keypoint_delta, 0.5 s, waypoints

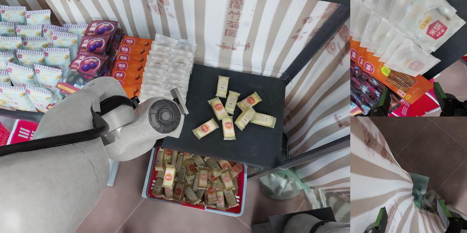R 557 507 279, -7 89 45, 98 -1 19, 88. L -114 789 265, -28 92 29, 50 39 -77, 79. Camera 1320, 0 94 33, 100 0 0

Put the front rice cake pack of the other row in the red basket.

R500500500496500499504500501 L530522494495497536489481510
